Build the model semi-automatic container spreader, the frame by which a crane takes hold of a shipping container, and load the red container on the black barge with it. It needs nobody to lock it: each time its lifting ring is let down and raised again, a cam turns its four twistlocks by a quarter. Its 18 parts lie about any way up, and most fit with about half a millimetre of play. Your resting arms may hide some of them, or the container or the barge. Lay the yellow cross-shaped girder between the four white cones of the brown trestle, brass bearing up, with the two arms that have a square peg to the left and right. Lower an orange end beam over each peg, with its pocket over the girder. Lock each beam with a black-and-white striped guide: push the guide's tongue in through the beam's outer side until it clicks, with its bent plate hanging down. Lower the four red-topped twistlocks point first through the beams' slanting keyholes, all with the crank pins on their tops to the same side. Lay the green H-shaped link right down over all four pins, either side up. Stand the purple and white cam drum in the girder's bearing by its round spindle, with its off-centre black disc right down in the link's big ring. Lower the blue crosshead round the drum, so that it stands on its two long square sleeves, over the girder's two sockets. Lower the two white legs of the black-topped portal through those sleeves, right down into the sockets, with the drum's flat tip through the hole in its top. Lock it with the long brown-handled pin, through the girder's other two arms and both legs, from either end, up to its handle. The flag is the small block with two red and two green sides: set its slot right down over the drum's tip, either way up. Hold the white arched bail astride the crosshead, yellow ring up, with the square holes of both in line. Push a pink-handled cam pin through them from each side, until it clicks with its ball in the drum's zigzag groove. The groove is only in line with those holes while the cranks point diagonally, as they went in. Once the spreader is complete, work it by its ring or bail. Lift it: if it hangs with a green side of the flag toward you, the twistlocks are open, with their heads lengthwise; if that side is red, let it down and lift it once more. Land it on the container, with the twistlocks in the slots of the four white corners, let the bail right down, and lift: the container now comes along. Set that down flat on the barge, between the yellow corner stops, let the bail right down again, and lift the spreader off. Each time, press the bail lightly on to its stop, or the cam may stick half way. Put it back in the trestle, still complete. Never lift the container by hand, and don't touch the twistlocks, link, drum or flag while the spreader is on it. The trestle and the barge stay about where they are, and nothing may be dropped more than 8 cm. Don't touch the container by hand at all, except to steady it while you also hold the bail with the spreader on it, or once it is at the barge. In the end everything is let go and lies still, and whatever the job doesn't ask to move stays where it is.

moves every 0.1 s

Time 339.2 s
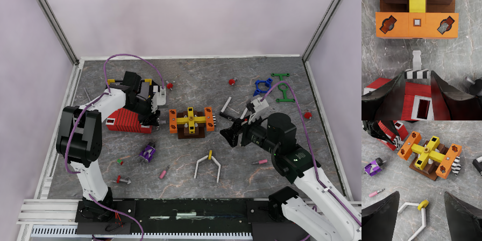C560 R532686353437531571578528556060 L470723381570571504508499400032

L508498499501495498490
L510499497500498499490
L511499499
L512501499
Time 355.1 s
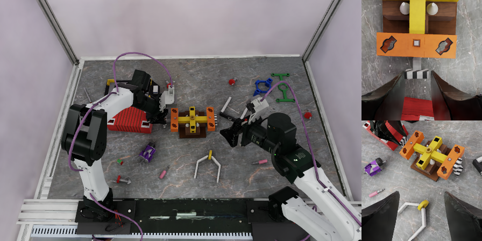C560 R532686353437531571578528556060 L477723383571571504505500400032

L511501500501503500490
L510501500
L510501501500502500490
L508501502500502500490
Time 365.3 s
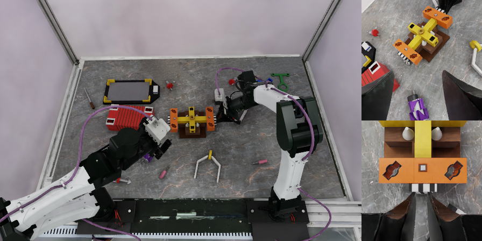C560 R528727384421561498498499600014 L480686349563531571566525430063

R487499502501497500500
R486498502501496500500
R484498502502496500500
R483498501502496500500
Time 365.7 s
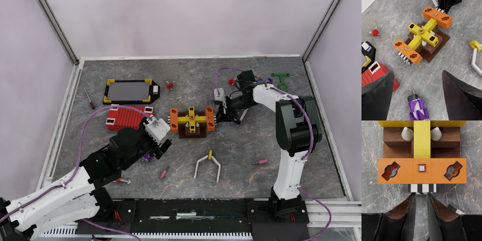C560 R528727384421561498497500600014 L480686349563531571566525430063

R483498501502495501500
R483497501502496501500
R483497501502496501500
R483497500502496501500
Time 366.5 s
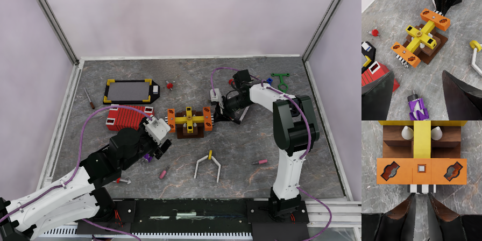C560 R525727385422563497495499600014 L480686349563531571566525430063

R494497500
R499497500
R500497500
R500497500
R500497500
R500497500
R500497500
R500497500
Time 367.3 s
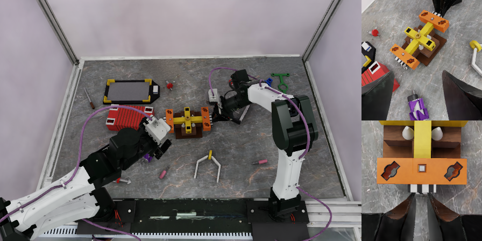C560 R524727385422562496493498600014 L480686349563531571566525430063

R500498500
R500498500
hold
hold
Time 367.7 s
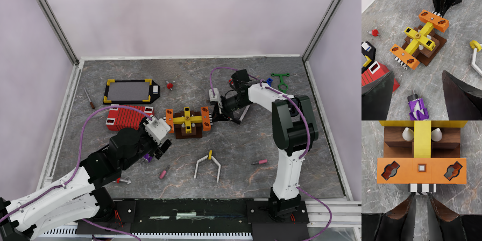C560 R524727385421561496493498600014 L480686349563531571566525430063

hold
hold
R508495503502503500500 L490513502493496502494
R516491507504506500500 L481525504486492504494
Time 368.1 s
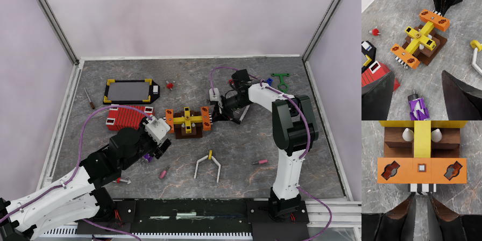C560 R524726385420560496493498600014 L479687350562533572568525431060

R527475506506513499540 L467538507477485505500
R538460505509520497540 L459546506470480504500
R533448491506529494535 L451549502466475501500
R526443482503538491508 L447550497464472499500
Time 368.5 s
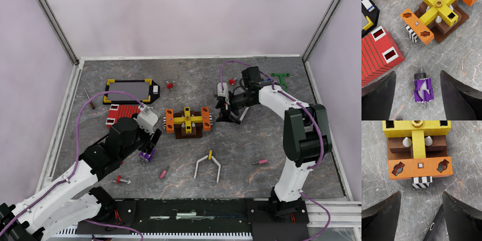C560 R527712383417555509506493600057 L465697355543553573581513443058

R517454474498543493505 L447547490463470496500
R514466471494547496500 L449544484463469494500
R515476474492550503500 L454538477464468492500
R519479478491553508500 L458534472466467491500
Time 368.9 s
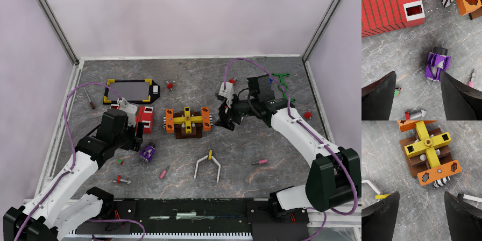C560 R525696368421553530534497594060 L448708354522574564596495473058

R520478482492553515500 L463530467467467489500
R520476485494553521500 L465527464467465489500
R521478489495548524500 L469522461468464487500
R521482494495544526500 L474519459468464487500
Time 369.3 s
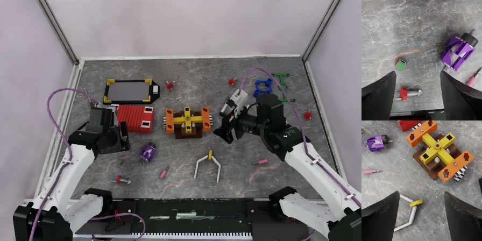C560 R525687355424540551560514579060 L436715348509588547598483512058

R522492501495537520500 L480514458470464486500
R522503504495531514500 L484512456470464485500
R521509512497525507500 L489508457471463484500
R520511517498522503500 L492506458472462483500
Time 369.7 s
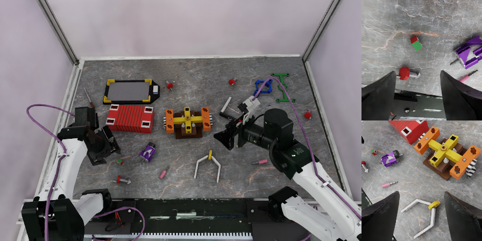C560 R525684349426531559567529569060 L428717340506596528583480552058

R519510521500520500500 L497508460473462483500
R519508522502518499500 L500510461473462482500
R519509521502517498500 L504511462473462481500
R519509521503517497500 L507513461473462480500
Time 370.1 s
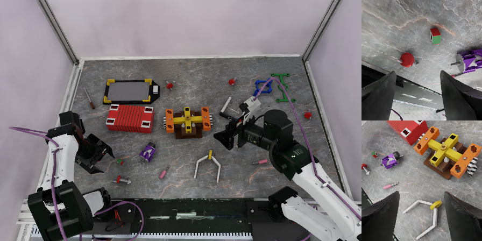C560 R526685350427531560568531566060 L423719334513598512554483582058

R518508520503516497500 L511512462474464481500
R516503518503515497500 L514512462475466481500
R514499516503513498500 L515510469480474484500
R512498512503510498500 L513509475484479486500
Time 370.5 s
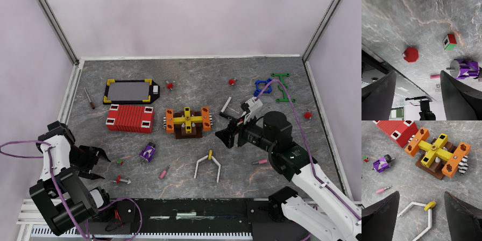C560 R528686352431531566573530562060 L421722330521598504525490596058

R509500509502507498500 L514506480488488489500
R507501506501505498500 L514505482490493491500
R504502503500503499500 L516503483491496492500
R502503501 L516503483492497493500
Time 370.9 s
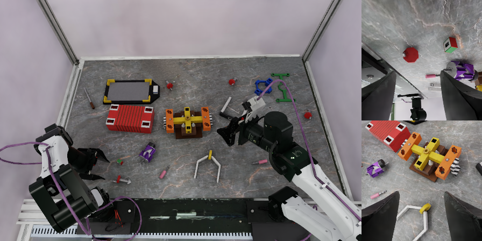C560 R530686354436530571577528558060 L421723329524597503516493598058

R501502500 L515503482492498493500
R500502499 L515503482492498493500
L514502484493499494500
L509500489495499496500
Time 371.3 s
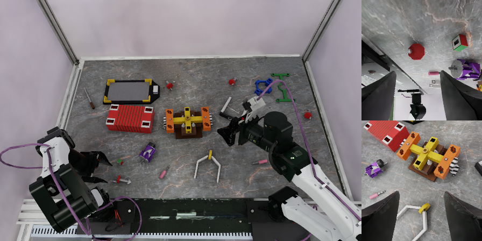C560 R530686354437531571577527557060 L424724326528596498515497599058

L505499494497499498500
L502499497
hold
hold
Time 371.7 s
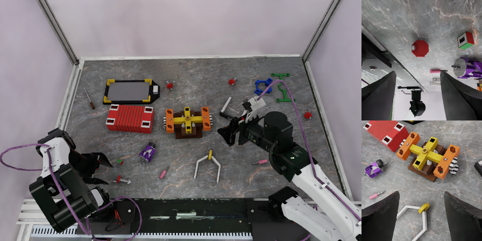C560 R530686355437531571577527557060 L425723325530595496514499599058

hold
hold
L500512508502503505500
L501521513504505509500
L501526517505505512500
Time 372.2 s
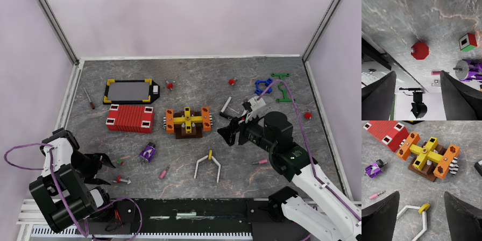C560 R530686355437531571577527557060 L427726325529596495517500598058

L499526516505504510500
L496523513505501508500
L495520510504500505500
L496517506502500504500
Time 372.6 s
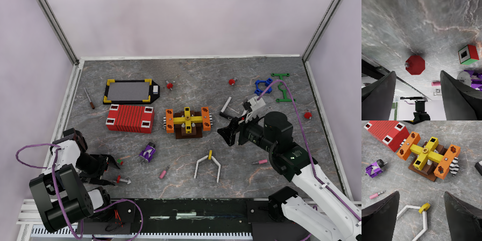C560 R530686354436531571577528557060 L428732326525597497519498598058

L497515506502501504500
L497513505501501504500
L498510502500502503500
L498507500499501502500
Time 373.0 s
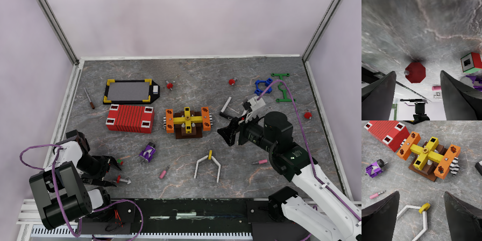C560 R530686354436531571577528557060 L429735326525597496519499598058

L498506498498501502500
L499505498
L498504499
L497504500500502502500
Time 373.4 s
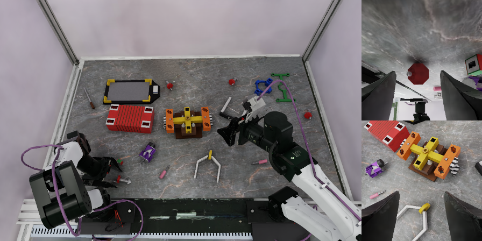C560 R530686354436531571577528557060 L430735325526596495519500598058

L497503501500502503500
L497503501500502503500
L497503501500502503500
L496503502
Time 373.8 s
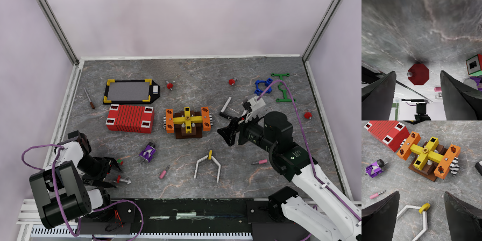C560 R530686354436531571577528557060 L430736325525597494520501598058

L496502502
L497502502
L498501501
hold
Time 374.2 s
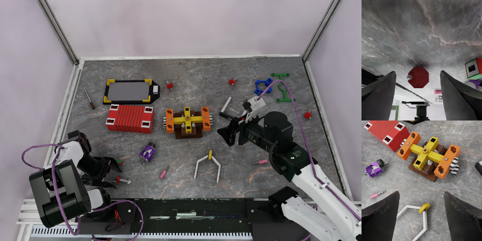C560 R530686354436531571577528557060 L429736325523597494520501598058

hold
hold
L501499500500500499460
L501499500500500499460
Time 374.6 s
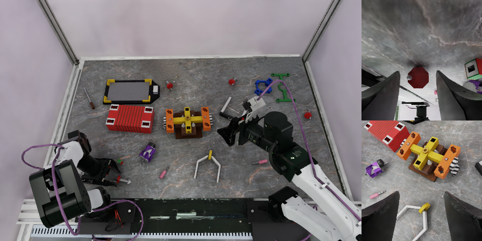C560 R530686354436531571577528557060 L429736325523597494520501598037

L501499500500500499467
L501499500500500499487
L501499500500501499487
L501499500500501499487
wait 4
L503489494497501499490
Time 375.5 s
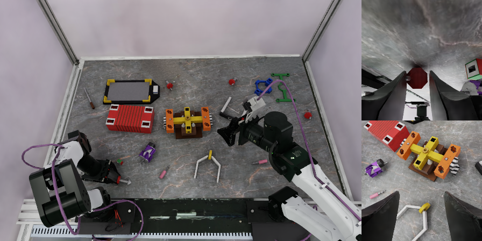C560 R530686354436531571577528557060 L429736325523597494520502598028

L505478487494502497490
L503463497500509500490
L499452510509515503490
L496457536522525508490
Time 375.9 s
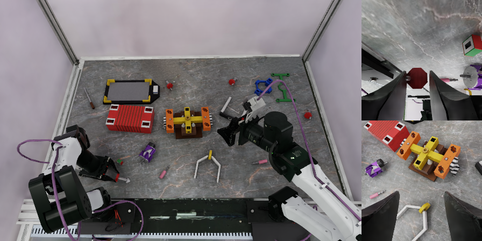C560 R530686354436531571577528557060 L429727326522597495529498596028

L494466553531532510490
L500480556532536511490
L503486559533537511490
L508488560533538511490
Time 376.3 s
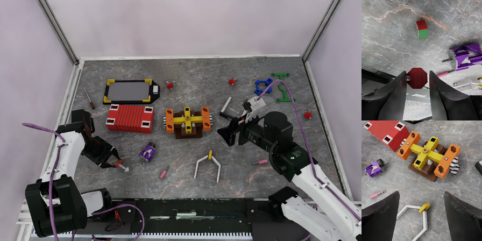C560 R530686354436531571577528557060 L432721338517598513561479576028

L512486563534538511490
L516483564535537511490
L521480565536537510490
L527476565537536510490
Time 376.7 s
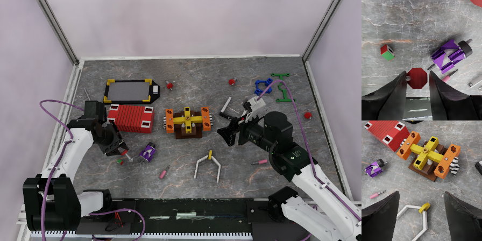C560 R530686354436531571577528557060 L438719350520593531586469540028

L531472565538536509490
L538466564539535509490
L542462562541535508490
L548456560542534507490
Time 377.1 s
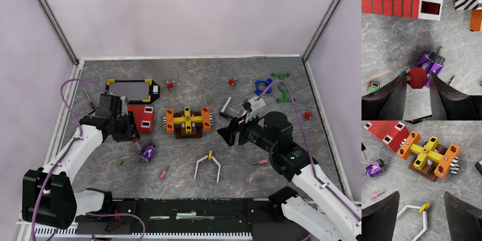C560 R530686354436531571577528557060 L448715360527585544595469502028

L552451557543533506490
L558446554545532504490
L563443551547531502490
L566447543547529500490
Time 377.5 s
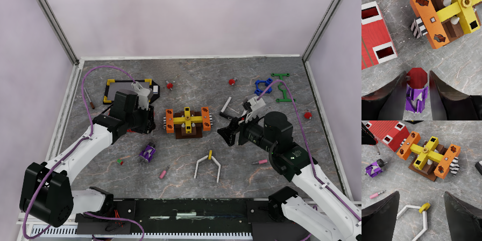C560 R530686354436531571577528557060 L467707370544569557587482455028

L567452536546527498490
L552464527539520495490
L535478519531512494490
L515497509520506495490
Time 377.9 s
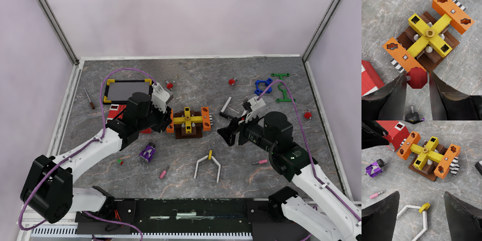C560 R530686354436531571577528557060 L481704373558552562574497433028

L506507504513502496490
L504501505510501496490
L505493507510500496490
L506484511510500495490
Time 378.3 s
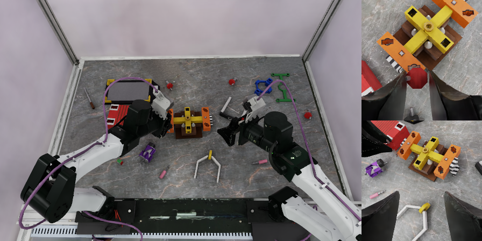C560 R530686354436531571577528557060 L481709371559551562573499431028

L505484510509499495490
L504485510508499495490
L504486509508499496490
L504486509507499496490
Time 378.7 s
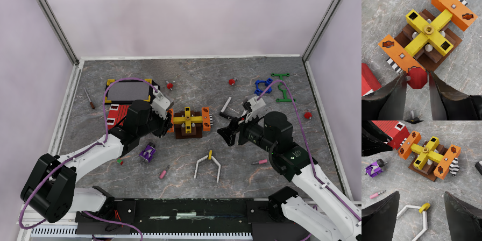C560 R530686354436531571577528557060 L482708372560549563573499431028

L504487508506499496490
L502489507505499497490
L502493504503500498490
L501496501
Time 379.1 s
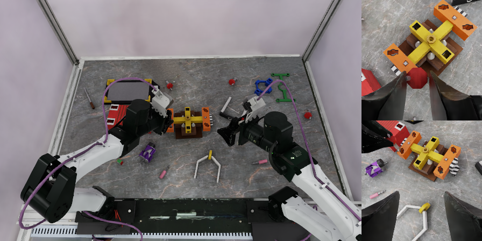C560 R530686354436531571577528557060 L483705374561544566573501432028

hold
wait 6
L500500502501501500490
L500500505502503500490
L500500505502504500490
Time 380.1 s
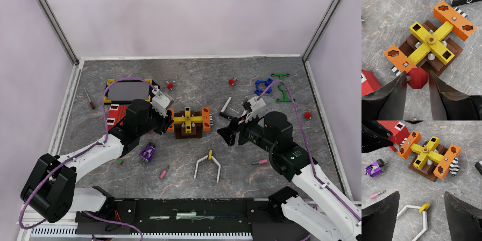C560 R530686354436531571577528557060 L483705374561543566573502431028

L500503504501503500490
L499506504499501500490
L500506504
L500506504
